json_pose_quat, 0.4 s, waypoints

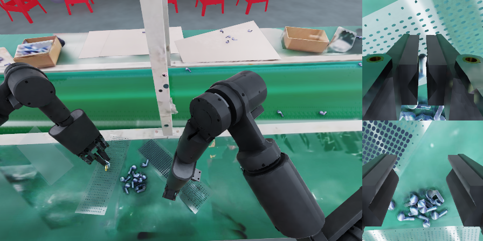R 464 -12 96, 4 19 -98, -97 22 0, 39. L 553 232 37, -11 -15 -98, 84 -54 -1, 5. Base. Camera 308 -44 613, 58 1 -81, 1 -100 -1
{"right": {"position": [0.464, -0.012, 0.096], "rotation": [0.076, -0.620, 0.778, 0.063], "gripper": 0.039}, "left": {"position": [0.553, 0.232, 0.037], "rotation": [0.042, 0.873, 0.479, -0.084], "gripper": 0.005}, "base": [0.000, 0.000, 0.000]}

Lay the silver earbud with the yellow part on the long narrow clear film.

{"right": {"rotation": [0.076, -0.620, 0.778, 0.064], "gripper": 0.040}, "left": {"position": [0.557, 0.242, 0.038], "rotation": [0.045, 0.874, 0.476, -0.085], "gripper": 0.001}}
